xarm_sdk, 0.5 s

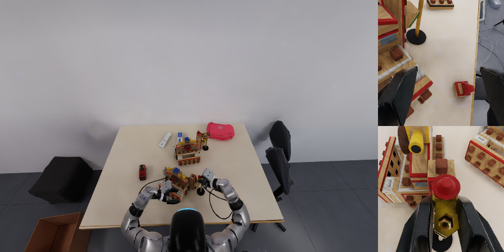R 322 -68 166, 42 76 -50, 87 -48 0, 19. L 234 57 138, 10 -87 -48, -92 -26 29, 63. Camera -61 -8 1004, 70 1 -72, 2 -100 1
right.set_servo_cartesian([322.3, -68.1, 165.6, -179.6, -59.7, 60.7])
right.set_gripper_position(194)
left.set_servo_cartesian([234.1, 57.4, 137.7, 148.9, -56.0, -47.4])
left.set_gripper_position(655)

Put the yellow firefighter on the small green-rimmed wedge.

right.set_servo_cartesian([322.2, -67.4, 140.2, -180.4, -59.8, 61.4])
right.set_gripper_position(0)
left.set_servo_cartesian([234.2, 57.6, 137.5, 148.7, -56.0, -47.4])
left.set_gripper_position(666)
